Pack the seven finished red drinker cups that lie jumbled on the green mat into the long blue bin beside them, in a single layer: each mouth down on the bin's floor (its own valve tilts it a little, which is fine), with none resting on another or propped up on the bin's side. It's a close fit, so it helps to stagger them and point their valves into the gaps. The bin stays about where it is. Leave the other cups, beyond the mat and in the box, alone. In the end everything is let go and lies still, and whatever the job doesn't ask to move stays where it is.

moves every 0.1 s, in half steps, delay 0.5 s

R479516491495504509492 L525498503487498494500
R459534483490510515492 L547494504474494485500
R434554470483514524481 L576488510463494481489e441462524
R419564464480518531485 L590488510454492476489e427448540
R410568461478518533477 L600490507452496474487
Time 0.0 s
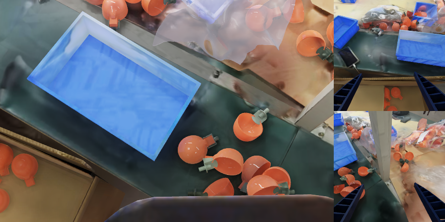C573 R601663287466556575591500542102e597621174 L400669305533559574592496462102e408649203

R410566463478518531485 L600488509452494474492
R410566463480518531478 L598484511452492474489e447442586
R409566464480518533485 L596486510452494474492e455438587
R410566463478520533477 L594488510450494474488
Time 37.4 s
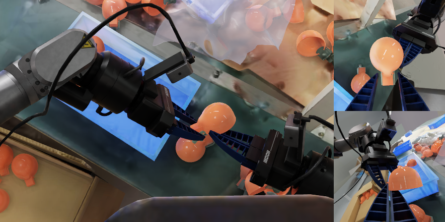C573 R520685299410503544539552576002e613625245 L516690300579553469514435425026e422630275

hold
hold
hold
hold
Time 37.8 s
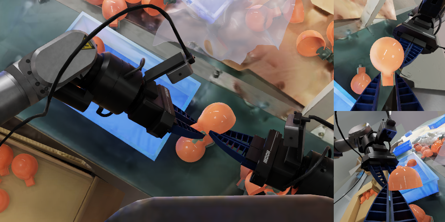C573 R520685298410503544539552576002e613625245 L516690300579553469514435425025e422630275

R500500502502502500519
R500500502502502500519
R498500500500500500513
hold
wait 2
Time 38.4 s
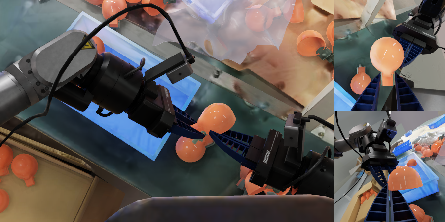C573 R520685299411503545540552576007e613625245 L516691299579552468514435426025e422630275

hold
R513500490
R526500484
R553492475495504493500 L480504517505494509490
R571486469490508485500 L458508534509490519490
R576474466486512482500 L431512555514484528490
R572466466483514478500 L418516567517480536490
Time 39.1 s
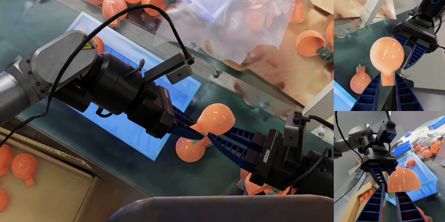C573 R520684298411502545539552576020e614624243 L516691299579553468514435426025e421630275

R557468472486512482500 L410516570519480538490
R542476478490510487500 L414514570519482536490
R521488489495504493500 L412516570517482536490
R508496497 L412516570517480538490
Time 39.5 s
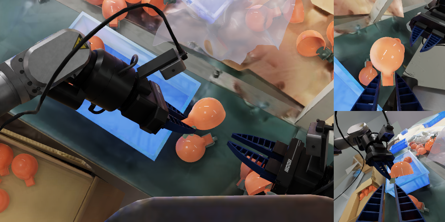C573 R533681293414513549547553570020e619613239 L508693306574564477527441424025e418625275

L412514570517480538490e497476506
L414514570517482538490e503484506
L424512564516482532490
L433510555514484530490
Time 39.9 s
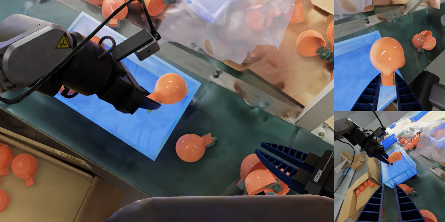C573 R541677289419524553557553563020e624600234 L492697319558581494550459424025e412616276

L449510541509488523490
L462506533508492517490
L480504517503496510490
L497500504
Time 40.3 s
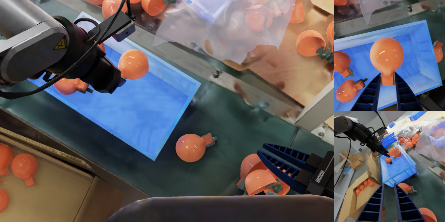C573 R541677289419525552557553563020e625598234 L472700335531594513571487430025e412610278

L504500499
hold
hold
hold
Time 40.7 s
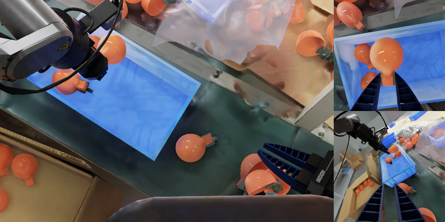C573 R541677289419525553557553563020e625598234 L463702341517596520576500435025e414609280

L504522499505500495490
L504542501511498491490
L499572494505498495490
L497588494
L501582496
L499570496
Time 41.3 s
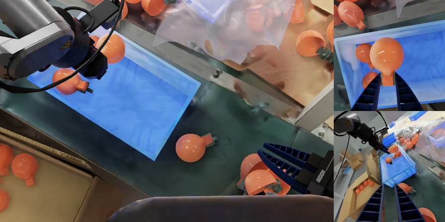C573 R541677289419525553557553563020e625598234 L464703342518596523576501435025e415610280

L500544498e517536492
L499528496e509526491
L500514502
L502512502
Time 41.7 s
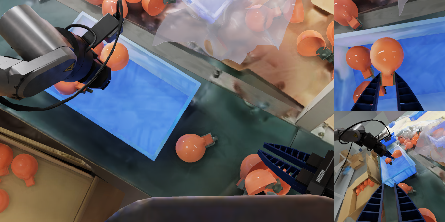C573 R541677289419525553557553563020e625598234 L464718342520595525576501435025e417618278

L504506499500500498514
L502506498500500498508
L501504496500500500506
hold
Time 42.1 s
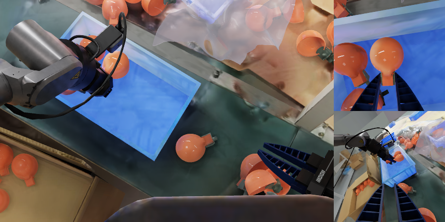C573 R541677289419525553557553563020e625598234 L464725342520595525576501436025e420623277

hold
hold
hold
hold
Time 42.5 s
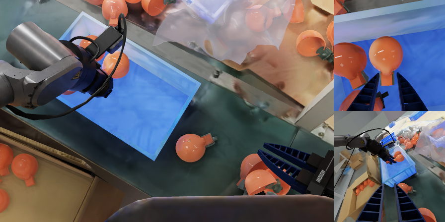C573 R541677289419525553557553563020e625598234 L464726342520595525577500436034e420624277

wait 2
L498472502
L498442502
L499408504502506498500
L503388504502512498500
L528402486500520498500
L558422466500526498500
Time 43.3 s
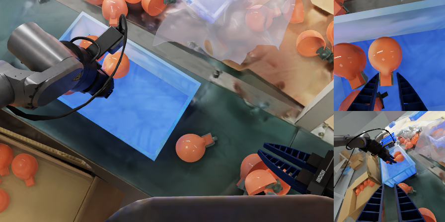C573 R541677289419525553557553563020e625598234 L464725341520595525577500436034e419623277

L581458443500524498500e498498500
L589480438502520498500e508514501
L599496427497522496505
L598496429497522496505
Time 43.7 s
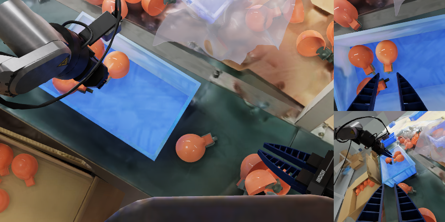C573 R541677289419525553557553563020e625598234 L466705340523595523571500430034e413614278

L596500431500520498506
L596504429500520498500
L595518427498522498500e549540508
L594528431498520498500e557548503
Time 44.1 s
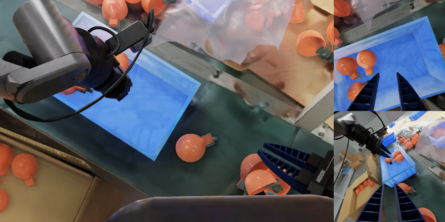C573 R541677289419525553557553563020e625598234 L480699330527594520561499421034e413612278

L581544439498516498500
L564552451500514498500
L543550462498510500500
L533538472498506500500
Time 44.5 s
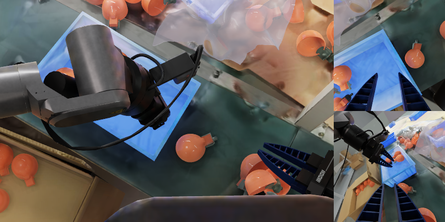C573 R541677289419525553557553563020e625598234 L502700314531594515547498412040e422617281

L517520488
L505508493
hold
hold
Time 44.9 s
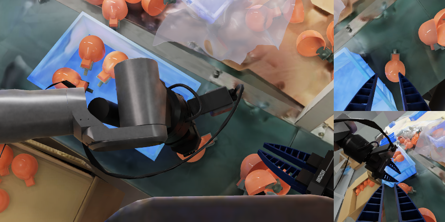C573 R541677289419525553557553563020e625598234 L516709304533594511538497407040e431624281

hold
L508522501498500502500
L515542504499502506500
L519556504499502508500
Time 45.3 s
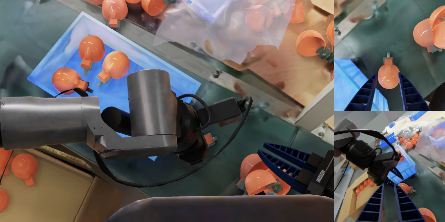C573 R541677289419525553557553563020e625598234 L518712302533594510537497407040e435627281

L521560505499502506500
L515548504
L508532501
L504520501
L504516499
L502508500500500500460
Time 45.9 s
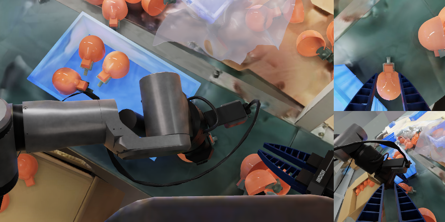C573 R541677289419525553557553563020e625598234 L522722304529595509536498407040e442630280

L502504498500500500460
L500500498500500500474
L500500498500500500475
L500500498500500500475
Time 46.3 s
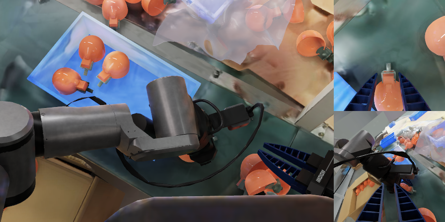C573 R541677289419525553557553563020e625598234 L523726304529595509536498407040e446633278

L500500500500500500475
hold
hold
hold
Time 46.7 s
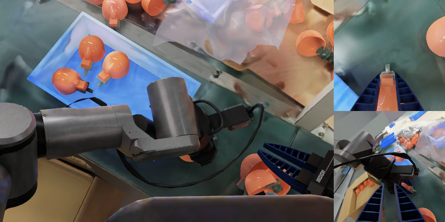C573 R541677289419525553557553563020e625598234 L523727304529595509536498407026e447633278

hold
R510526481490510497500 L500490498
R517550463481518494500 L500478498
R524578434469526494500 L501452504500496500490
R526594422461532493500 L501432506500494500490
R526594420461530493500 L501404506502490498490
R521580429467528494500 L499386506502484498490
R517562445475522495500 L465416527502468498490
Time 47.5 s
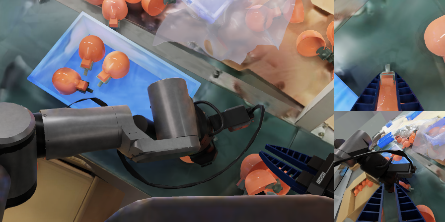C573 R544681286423531556562555556020e625599232 L523725303529595509536498407026e446632279

R508546457479516497500 L431456545501454496490e434496492
R503522479490508499500 L398488554500446498490e423510480
R497504492 L398496552497444496490
L394500554497444496490
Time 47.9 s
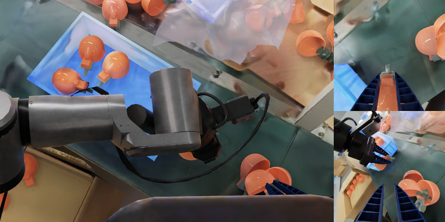C573 R550700273439550562575560526020e625603226 L522708304528595511544498410026e440627281

L394498554499442496490
L394498554499442496490
L396498554497444496490
L404500551498448498490
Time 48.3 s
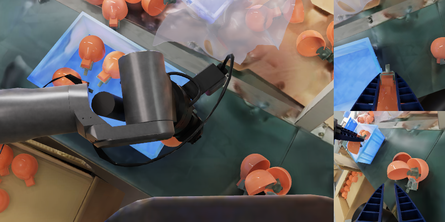C573 R552705267444556561577561516020e624605223 L508703312525595519570496428026e430625280

L411500548500452498490e474520473
L432498535500464498490e482526474
L449500525500472498490
L476500513500486498490
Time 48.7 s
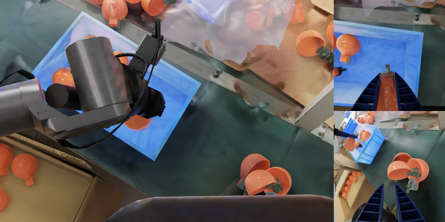C573 R552705267444555561577561516020e624606223 L487703323518595527593493463026e418625276

L489500506
hold
L498498502
L498498502
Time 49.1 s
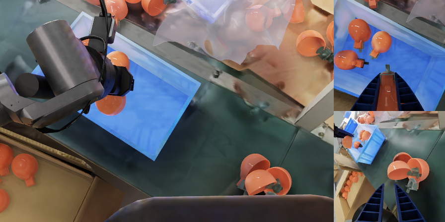C573 R551705267443555561577562516020e624606223 L471703331510595531599492492026e413627272

hold
hold
R485512512 L498520502504500501490
R473522526498498500500 L498540502508502503490
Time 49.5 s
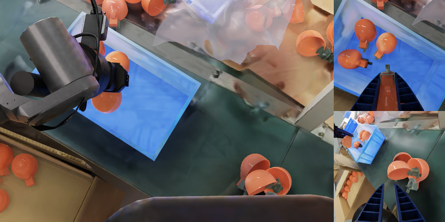C573 R551705267443555561577562516020e624606223 L469703332510595531600491496026e412627271

R465526539498498502500 L501572492
R466528545 L503588492e530564468
R470522534 L501582492e534566465
R479512525 L503568492
R488508516 L502542498
R492506513 L502526498
R495504509 L504516497e516524484
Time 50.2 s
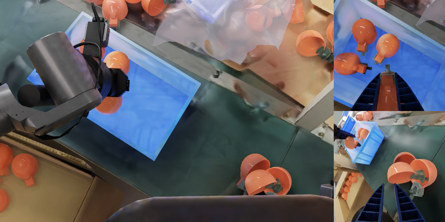C573 R546711273443557559577562515020e623612224 L468714334508593535600493494026e414633268

R499500506 L504514497e516526482
R501500504500498500481 L505508495500498498514
R501500504500498500481 L504502497500500500508
R502500502500500500492 L504502497500500500506
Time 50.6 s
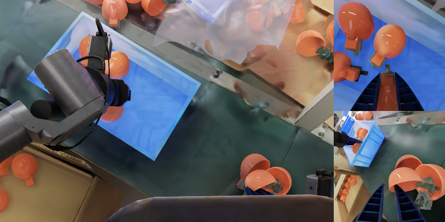C573 R542713276443556560577563515020e621617225 L468724333509593534600492495026e419641264

L504500497
hold
hold
hold
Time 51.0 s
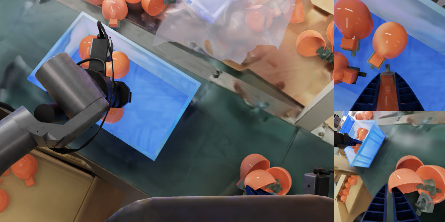C573 R542713276442556559576563515004e621617225 L468726333509593534600493495034e420643262

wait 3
R502490500 L502472500
R502478500 L502444500
R498452500506492499498 L499408508499502496500
R494430503512486500498 L499388506497504490500
R487416510524472501498 L518394498491508477500e469470506
R477410513534462500498 L538412485485512466500e472474504
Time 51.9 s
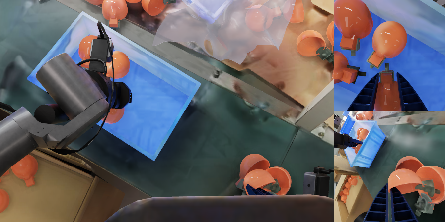C573 R542713276442556559576563515004e621616225 L469724332508594534600493495034e419642263

R477438513538458497498 L560438468480514456500
R479464511538458499498 L574454462478516454500
R483480512538458499498 L581466455476514453500
R478482515540458499498 L585466455475514451500
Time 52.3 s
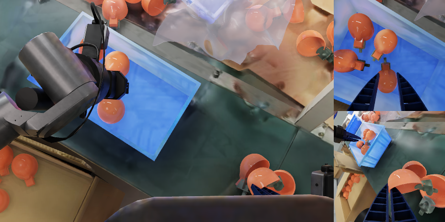C573 R542703276438553558575561525003e623609226 L470707331515594530599487493034e415638264

R474480516540458499498 L583466455475516451505e519510504
R472480516538456499498 L583464455476516453505e525510509
R472480518538456499498 L583466455474516455505
R472480518540458499498 L587466452474516453500
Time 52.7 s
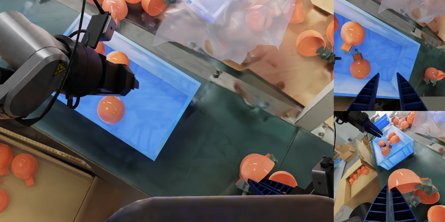C573 R538692277420538547560547565003e624604233 L486694322550586510586451486034e413636264

R474482516536462499498 L577466460476514455500
R476482513532464500498 L570470463479512460500
R479484511524472499498 L553478473484510470500e536502513
R483488510518480500498 L540482481489508477500e526494515
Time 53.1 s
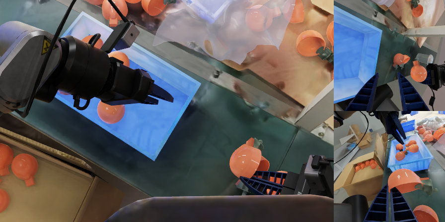C573 R533688279409529529536524590003e622607240 L504687311576563487562423488039e418640265

R488492504510490501498 L517496492495504491500
R492496503 L506498497
R494496499
R494496499
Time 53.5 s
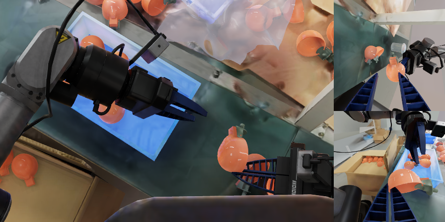C573 R530686281404526513514505599003e619608247 L517681304588539473539408495040e427643266

R494496499
R494496499
R494496499
R494496499
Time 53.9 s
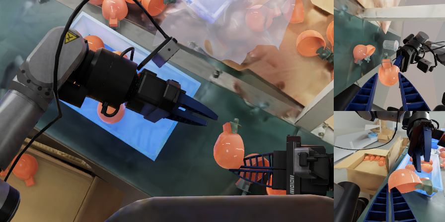C573 R529685282404526509509499600003e618608249 L520680302590531469532405498040e430643267

R494496499
R496496501
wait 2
L515510494494494501500
L532518486488488502500
L540522479490490501500
L538518481492492499500
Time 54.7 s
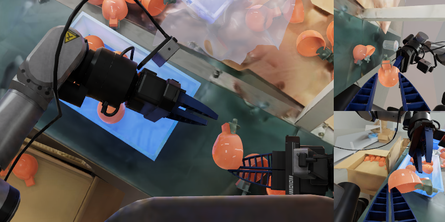C573 R528685282404525508508499600003e618608249 L520680302590531469532405498040e431644267

L532512486
L525510489e506500503
L517506494e503494508
L510506497
L506504499500500502460
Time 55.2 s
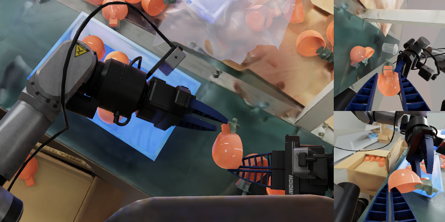C573 R528685282404525508508498600003e618608249 L527683300592530474532406507040e431646264

L504502499500500500460
L502500498500500500474
L502500498500500500475
L502500498500500500475
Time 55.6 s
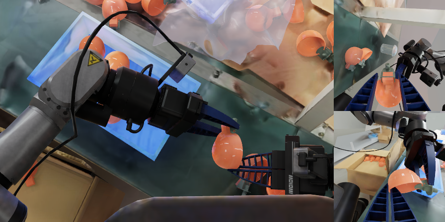C573 R528685282404525508508498600003e618608249 L531684298592529474532406508040e433647264

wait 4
R500500500500500500518
R500500500500500500518
R500500500500500500513
hold
hold
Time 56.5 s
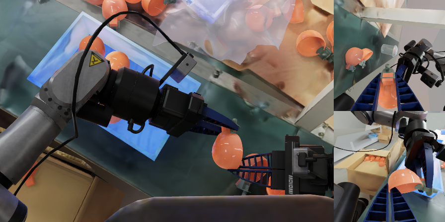C573 R528685282404525508508498600003e618608249 L531685299592530475532406507026e433646264

hold
hold
R516496498
R534492498
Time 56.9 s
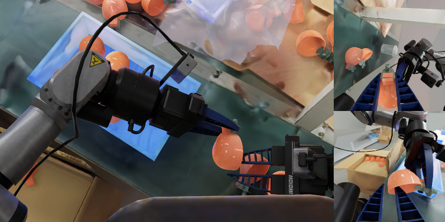C573 R528685282404525508508498600020e618608249 L531685298592529475532406507026e433646264

R546506500485512494500 L493502505512510498490
R546520498472524489500 L485506510524520499490
R536528495462532489500 L480504519538526497490
R528534494456538488500e510468487 L477504521546532496490
R523534493456538486500e510468487 L473506522546534498490
R521534491456536486500 L475506523546534498490
R522530497456538486500 L475508521546536498490e526450541
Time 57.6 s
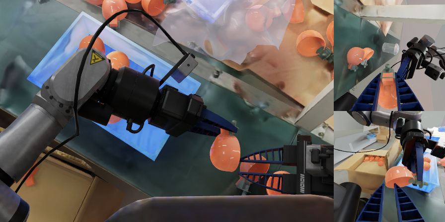C573 R535685282405528514516507598020e620604247 L530686299590531470532405497026e435644267

R522530495454540486500 L474508519546536498490e523452537
R522530495456540488500 L469510522548536500490
R520530495456538488500 L467510523548534498490
R520532495456538486500 L470508520546536498490
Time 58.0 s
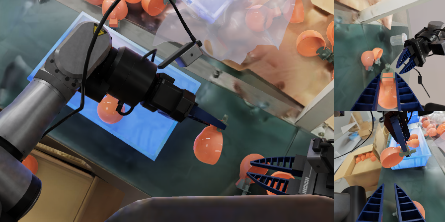C573 R539691282413541526541531586020e622600244 L525687302584539462525411463026e440639273

R520530499458538485500 L468510520546538498490
R518526498460534489500 L471508522544538498490
R516524498464530491500 L470508520542538499490
R510518499475522493500 L467508523542540499490
